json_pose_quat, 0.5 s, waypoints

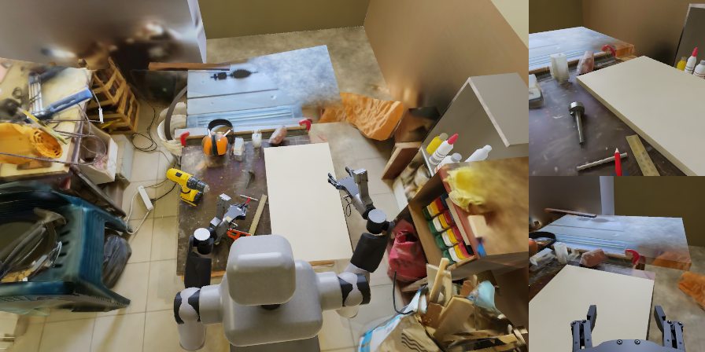R 465 -325 182, 93 26 -26, 27 -96 -3, 70. L 421 72 54, 68 -60 -43, -64 -77 7, 6. Camera -110 5 1260, 48 -2 -87, -9 -100 -3
{"right": {"position": [0.465, -0.325, 0.182], "rotation": [0.092, -0.788, -0.099, -0.600], "gripper": 0.070}, "left": {"position": [0.421, 0.072, 0.054], "rotation": [0.208, 0.801, -0.269, 0.493], "gripper": 0.006}}

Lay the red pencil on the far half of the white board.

{"left": {"position": [0.480, -0.079, 0.087], "rotation": [0.232, 0.785, -0.303, 0.488], "gripper": 0.000}}
